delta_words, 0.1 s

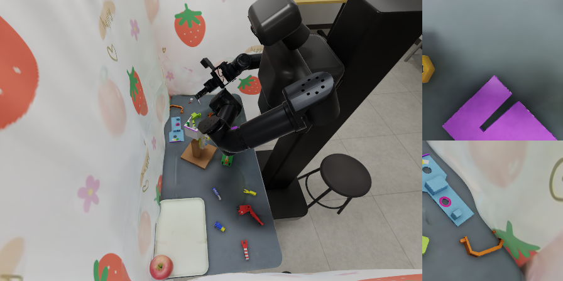R -66 770 826, -70 71 -7, 38 45 81, 38. L 40 921 651, 0 100 -1, 91 0 -41, 51. Camera 956, 0 83 56, 100 0 0

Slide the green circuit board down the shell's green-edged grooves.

R right 0 open 1 L down 8 near 1 tipaway 0 close 1
